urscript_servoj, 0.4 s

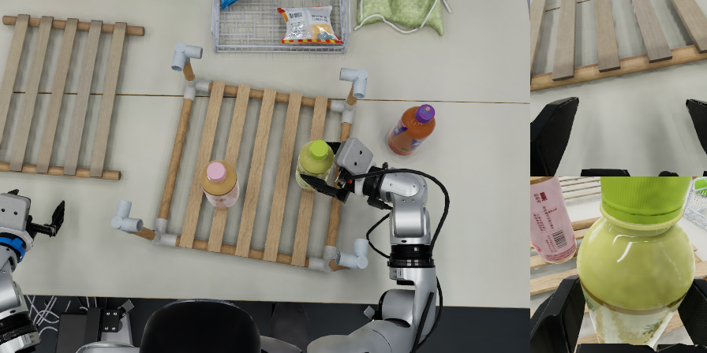R joints -33 -43 4 13 26 18 67, 330 -134 118, 41 84 -35, 89 -45 -3, 58. L joints 4 47 29 8 -20 20 -41, 274 365 48, 83 -9 -55, -20 -97 -15, 82. Camera 75 -54 947, 26 0 -96, 1 -100 0
servoj([-0.5811, -0.7522, 0.0747, 0.2317, 0.4536, 0.3194, 1.1734]) # right
rq_move(73) # right
servoj([0.0690, 0.8277, 0.5019, 0.1479, -0.3554, 0.3433, -0.7098]) # left
rq_move(0) # left

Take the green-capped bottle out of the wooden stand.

servoj([-0.4720, -0.8716, -0.0810, 0.2349, 0.5076, 0.3376, 1.1741]) # right
rq_move(112) # right
